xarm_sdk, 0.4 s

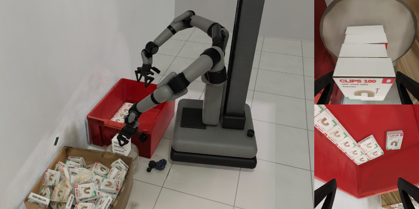R 423 -148 320, 23 22 -95, -71 71 -1, 83. L 449 280 205, 33 -9 -94, 26 97 -1, 81. Camera 93 1577 1354, 11 -82 -56, -99 -13 0
right.set_servo_cartesian([422.6, -147.7, 320.2, -179.6, 18.4, -134.9])
right.set_gripper_position(785)
left.set_servo_cartesian([448.7, 280.3, 204.8, -179.6, 20.0, 165.2])
left.set_gripper_position(761)

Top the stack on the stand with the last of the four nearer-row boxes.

right.set_servo_cartesian([422.7, -147.4, 320.4, -179.6, 18.5, -134.9])
right.set_gripper_position(796)
left.set_servo_cartesian([446.3, 280.2, 221.3, -179.1, 20.2, 165.4])
left.set_gripper_position(813)
